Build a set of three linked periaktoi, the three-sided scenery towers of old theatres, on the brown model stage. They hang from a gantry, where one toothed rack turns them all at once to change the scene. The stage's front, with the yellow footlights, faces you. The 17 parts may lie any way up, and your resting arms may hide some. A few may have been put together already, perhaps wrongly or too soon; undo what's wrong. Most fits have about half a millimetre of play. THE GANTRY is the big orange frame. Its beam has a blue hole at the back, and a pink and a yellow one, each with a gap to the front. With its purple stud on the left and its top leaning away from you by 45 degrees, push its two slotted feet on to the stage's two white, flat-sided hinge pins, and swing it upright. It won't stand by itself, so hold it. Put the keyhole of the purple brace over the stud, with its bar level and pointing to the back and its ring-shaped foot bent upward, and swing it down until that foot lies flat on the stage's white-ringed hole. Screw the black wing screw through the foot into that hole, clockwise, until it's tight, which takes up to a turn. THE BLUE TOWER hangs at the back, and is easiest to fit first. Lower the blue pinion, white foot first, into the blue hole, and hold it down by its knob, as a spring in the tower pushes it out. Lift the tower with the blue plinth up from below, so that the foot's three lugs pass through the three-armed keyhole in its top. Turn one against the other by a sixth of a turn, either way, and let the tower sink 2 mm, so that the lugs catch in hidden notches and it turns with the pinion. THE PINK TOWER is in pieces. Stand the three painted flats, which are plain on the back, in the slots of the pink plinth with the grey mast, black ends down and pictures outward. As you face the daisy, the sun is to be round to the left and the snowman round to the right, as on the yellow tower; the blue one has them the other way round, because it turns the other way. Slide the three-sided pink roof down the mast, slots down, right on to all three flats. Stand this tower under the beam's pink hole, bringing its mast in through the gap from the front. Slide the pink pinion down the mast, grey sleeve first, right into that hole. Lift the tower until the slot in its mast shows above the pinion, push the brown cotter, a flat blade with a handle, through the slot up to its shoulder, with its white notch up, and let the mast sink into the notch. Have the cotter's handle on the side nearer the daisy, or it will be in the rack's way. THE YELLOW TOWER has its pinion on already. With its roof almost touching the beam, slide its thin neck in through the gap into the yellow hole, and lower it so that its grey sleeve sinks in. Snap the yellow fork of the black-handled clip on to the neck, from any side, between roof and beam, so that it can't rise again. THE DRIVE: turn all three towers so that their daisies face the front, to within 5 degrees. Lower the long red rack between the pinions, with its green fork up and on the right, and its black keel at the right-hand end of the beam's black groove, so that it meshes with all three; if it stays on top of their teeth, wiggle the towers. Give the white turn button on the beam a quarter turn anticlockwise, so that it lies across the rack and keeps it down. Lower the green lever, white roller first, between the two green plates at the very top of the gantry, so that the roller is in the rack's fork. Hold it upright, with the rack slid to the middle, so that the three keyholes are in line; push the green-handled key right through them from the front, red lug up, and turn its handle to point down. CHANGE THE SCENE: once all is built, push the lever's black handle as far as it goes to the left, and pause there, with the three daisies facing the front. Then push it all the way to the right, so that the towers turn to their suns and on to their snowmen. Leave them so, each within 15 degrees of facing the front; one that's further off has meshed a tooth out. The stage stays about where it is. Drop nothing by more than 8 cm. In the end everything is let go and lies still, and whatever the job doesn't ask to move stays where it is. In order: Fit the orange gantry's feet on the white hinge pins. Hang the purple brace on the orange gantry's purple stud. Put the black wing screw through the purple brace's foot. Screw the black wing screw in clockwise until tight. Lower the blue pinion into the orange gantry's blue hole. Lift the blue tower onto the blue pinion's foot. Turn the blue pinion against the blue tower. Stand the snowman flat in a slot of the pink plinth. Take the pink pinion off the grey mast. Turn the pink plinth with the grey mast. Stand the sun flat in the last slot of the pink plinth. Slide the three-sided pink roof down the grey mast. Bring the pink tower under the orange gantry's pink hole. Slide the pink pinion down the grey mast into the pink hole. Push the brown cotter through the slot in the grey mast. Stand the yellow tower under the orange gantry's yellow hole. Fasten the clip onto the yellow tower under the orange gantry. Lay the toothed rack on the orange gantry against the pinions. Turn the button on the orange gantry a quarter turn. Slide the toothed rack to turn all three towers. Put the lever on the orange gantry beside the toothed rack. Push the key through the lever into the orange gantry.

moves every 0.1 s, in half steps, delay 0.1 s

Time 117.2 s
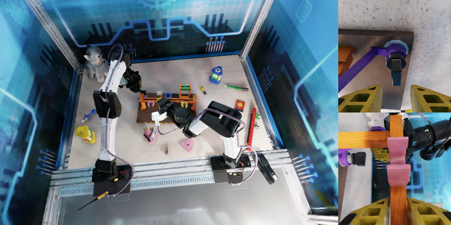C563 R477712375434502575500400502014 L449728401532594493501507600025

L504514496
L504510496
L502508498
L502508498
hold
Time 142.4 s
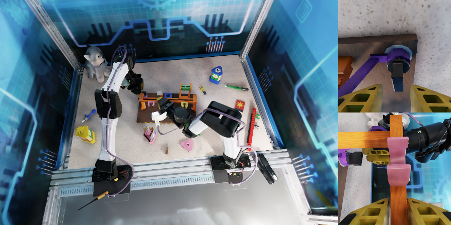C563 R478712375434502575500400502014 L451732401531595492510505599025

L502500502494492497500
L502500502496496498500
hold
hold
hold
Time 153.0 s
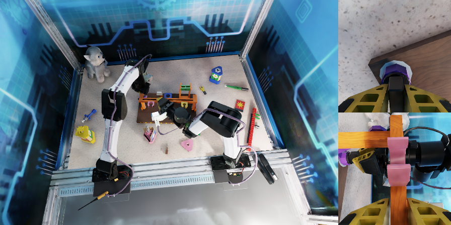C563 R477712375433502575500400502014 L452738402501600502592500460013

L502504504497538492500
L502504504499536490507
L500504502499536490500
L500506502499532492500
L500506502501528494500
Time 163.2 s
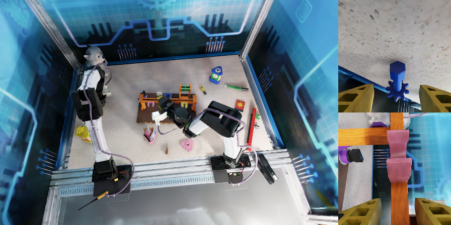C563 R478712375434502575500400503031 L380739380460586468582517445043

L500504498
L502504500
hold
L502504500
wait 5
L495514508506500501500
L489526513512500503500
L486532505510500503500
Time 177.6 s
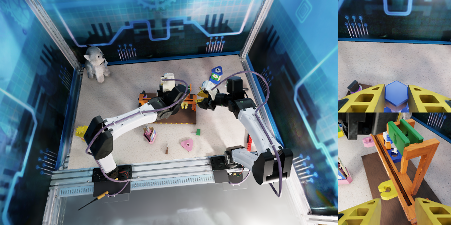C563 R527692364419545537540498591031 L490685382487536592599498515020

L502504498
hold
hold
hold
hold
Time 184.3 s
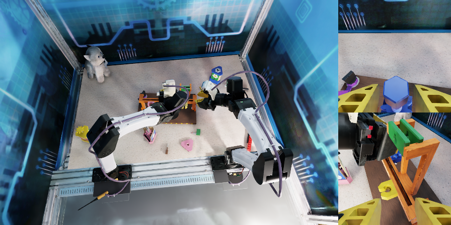C563 R527692364419545537540498591031 L490697382487539591599501514031

L502488502
L500488502
L502488502
L502488502
L500490502
L498494500
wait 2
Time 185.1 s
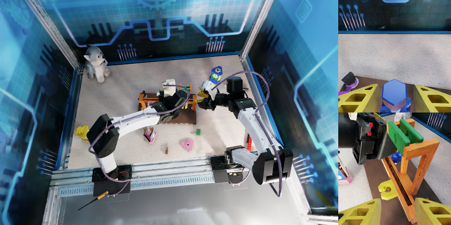C563 R527692364419545537540498591031 L490696382487538592599501514031

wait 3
R519480512510506497500 L499498488500500502500
R538458523519510494500 L498498476498500504500
R542450526523512492500 L498498472
R548464548523518492500 L505498470492506503500
R545490562517522491500 L508498475490512501500
R547504580515528489500 L514500475486516501500
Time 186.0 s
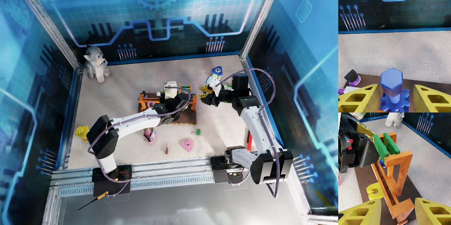C563 R532686368422543544545491589031 L491696379487539591599505512031

R539502580517526491500 L518502477486518499500
R541500586521528492540 L518506481482522498500
R542498592523530494540 L513506485480526500500
R547506602520534496529 L509506487478528502500
R543508588516530495509 L507506489480526502500
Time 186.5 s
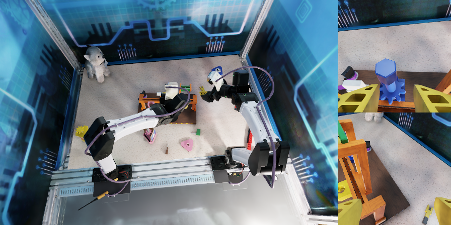C563 R537690380430545555555485582072 L493696376495545589600506503031

R543510586518534498500 L501508490478526502506
R545512590520536500500 L497510494476528502506
R550520599522542502500 L495508494474530502500
R544520576516534501500 L499506492478524500500
R546524572518538504500 L501504488478526500500
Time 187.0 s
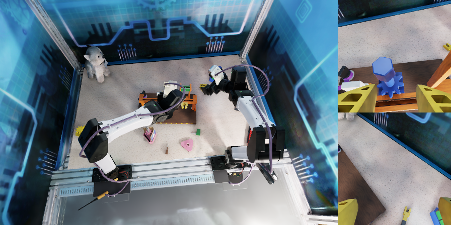C563 R542695395440542568567479572079 L493696375505554584599508489037

R548522576520540506500 L503502488476530500500
R549530580519542508500 L501496490474532500500
R553540581519546512500 L499484494474532498500
R556536577525550514500 L499478494474534496500
R547518558525542512500 L501484492478528496500
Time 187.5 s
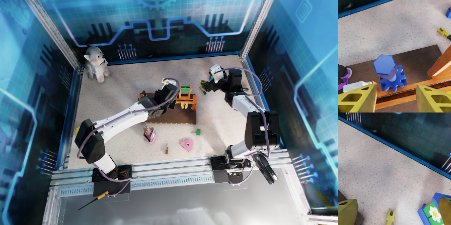C563 R547704407453537580579478557079 L492696375515565575596508474037

R552510551529546516500 L496482500482522494500
R556504549533548519500 L496478506487518493500
R559512541534552523500 L497476510489516491500
R560516529534554527500 L499480510489516491500
R559500513538552529500 L504490500491514493500
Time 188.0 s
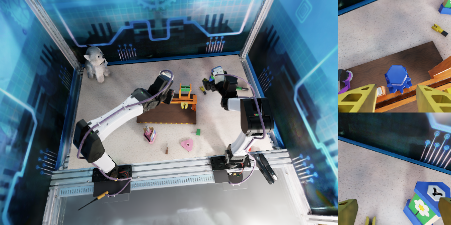C563 R555715415471528592592481534079 L490692378521569569594505466037

R562482505543552532500 L508498497490512495500
R560480497543550534500 L508502495492508495500
R559486491541546534500 L508500497492506495500
R547510494528536526500 L508500499495506494500
R536524497517528517500 L508500499495506494500
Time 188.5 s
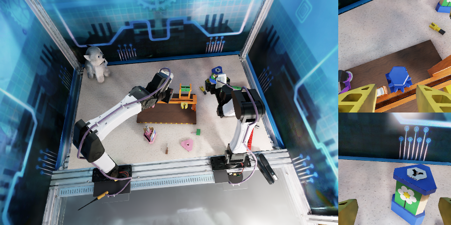C563 R562723416492514599599492509079 L489691377524571567593504463037

R528530498509520513500 L506502501496504496500
R520526500505516508500 L504502502
R518514502507514507500 L504500502
R517504509510512505500
R515498515512512505500
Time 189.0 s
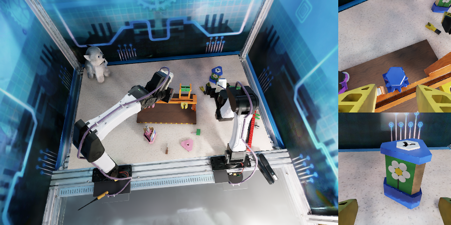C563 R565733416498517599600497502079 L490691377527571565592501461037

R515496515512510505500 L500504502
R517496513512510505500 L500506502
R517496511512510505500 L500504502
R517494511512510505500 L500506502
R517494511512510503500 L500506500
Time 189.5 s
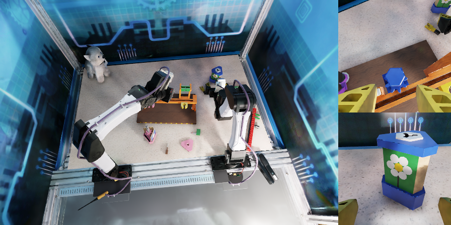C563 R565737419499517599600497502079 L490691377527571565592501461037

R517492509512510503500 L502506500
R518488506512510503500 L502506500
R520484502510510503500 L502504500
R518482502512510503500 L502504500
R518482502512510503500 L502504500
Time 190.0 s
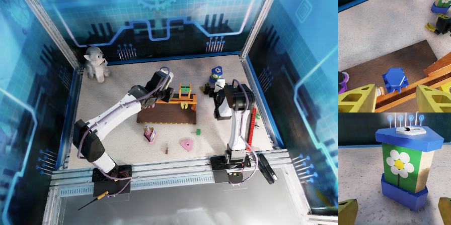C563 R565739420499517599600498502079 L490691377527571565592501461037

R516482501512510503500
R516484499510508503500
R512486499508506503500
R506490499504504502500
hold
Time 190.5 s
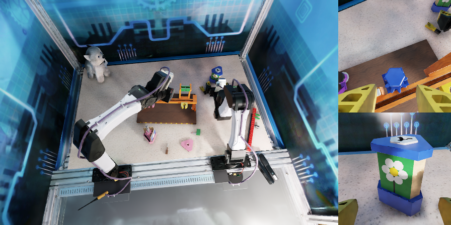C563 R566736421502512599600499498079 L490691378526571565592501461037

hold
R500504498
R500504498
R500504498
R498504498
R498504498
R498504498
R498504498
R498504498
R499508512
R500512524496500500500
R501514536
R500516544
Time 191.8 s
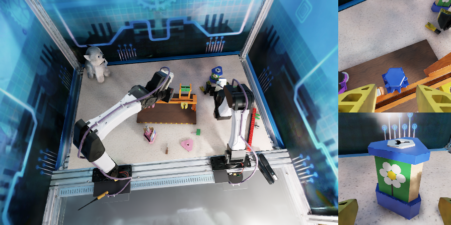C563 R566736422503511599600499497079 L490691378526571565592501461037

R500520542494500499500
R503522538494500499500
R503520530494500499500
R504518526
R506514525
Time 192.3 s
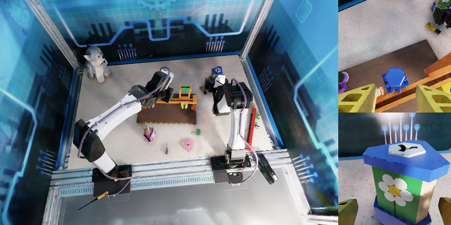C563 R566737429503511599600499497079 L490691378526571565592501461037

R506512527
R506512523
R506514523
R506514523498500500500
R506514519
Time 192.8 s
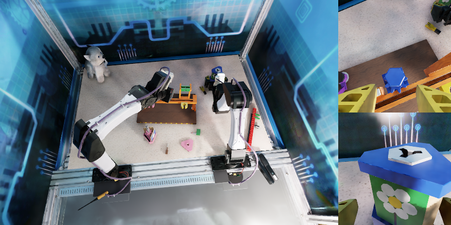C563 R566737432503511599600499497079 L490691378526571565592501461037

R507512515
R507510509
R507506511
R505506510
R505506510
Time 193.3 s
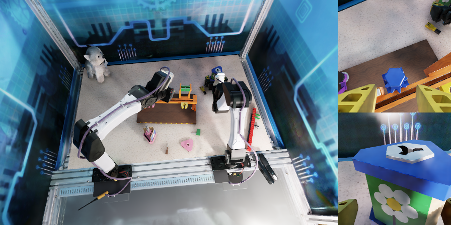C563 R566738433504511599600499497079 L490691378526571565592501461037

R503508506
R502508502
R500506500
hold
hold
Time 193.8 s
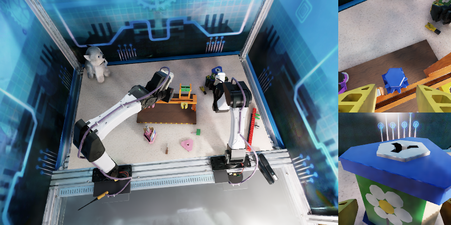C563 R567739434504512599600499496079 L490691378527571565592501461037

R496498502
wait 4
R498500500500500500460
R498500500500500500460
R498500500500500500460
R500500500500500500460
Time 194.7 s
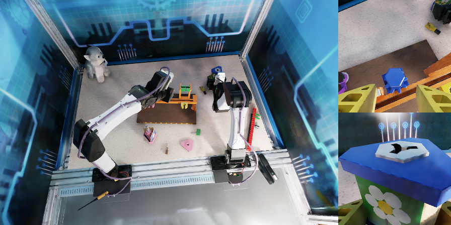C563 R567738434504511599600499496057 L490691378527571565592501461037

R500500500500500500460
R500500500500500500460
R499486494498500500490
R499470488496500500490
R499452484
R502434478500500500490
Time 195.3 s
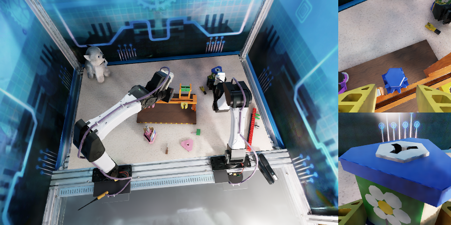C563 R567738434504513599600499496057 L490691378527571565592501461037

R502436482
R501440490508500501490
R500446496510500501490
R500450496510500501490
R500446496512500501490
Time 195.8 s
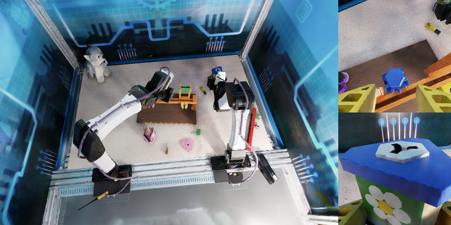C563 R567737432504518598600499496057 L490691378527571565592501461037

R500442496514500501490
R500444498514500501490
R500456502512500501490
R500476500508500501490
R500490500
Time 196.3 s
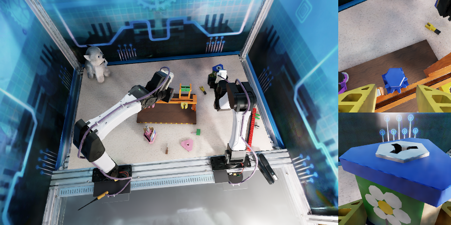C563 R567731432504514599600499496057 L490691378527571565592501461037

R500494500
R500494500
R500496500
hold
hold
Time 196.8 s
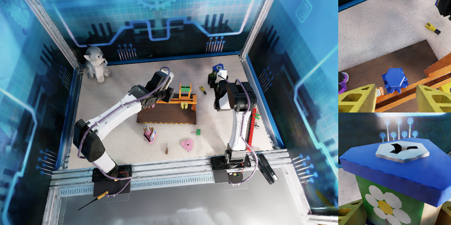C563 R567730432504512599600499496057 L490691378527571565592501461037

hold
hold
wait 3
R511510489488512505490
R522514480479526508490
R515474465477536514490
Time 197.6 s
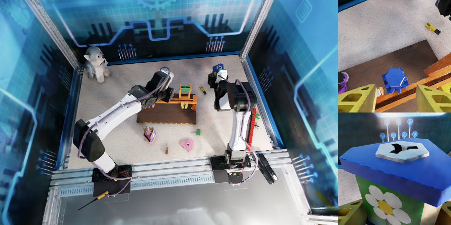C563 R568730431505513599600500495057 L490691378527571565592501461037

R508432456479546516490
R493402437485546517490
R494398423489546515490
R508426402485548513490
R517448389481548508490
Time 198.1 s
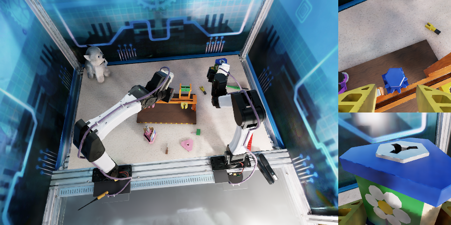C563 R564707422521515597596513477057 L490691378527571565592501461037

R523464375479546506490
R523466366482546502490
R529480374482542498490
R532494386482538494490
R535510397481536492490
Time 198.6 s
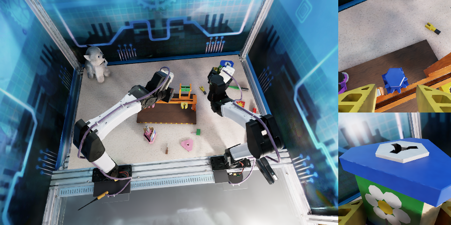C563 R563689401537515592589523460057 L490691378527571565592501461037

R531520418481530490490
R527518416483528487490
R526514410485526485490
R525508398487526483490
R527506416489524485490
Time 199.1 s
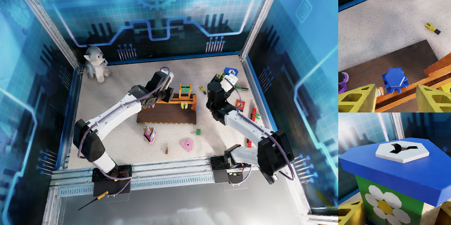C563 R564686386546517587584524451057 L490691378527571565592501461037

R515512419491516483490
R499520416492508479490
R487522415492502477490
R476528428490498473490
R467538441489494469490
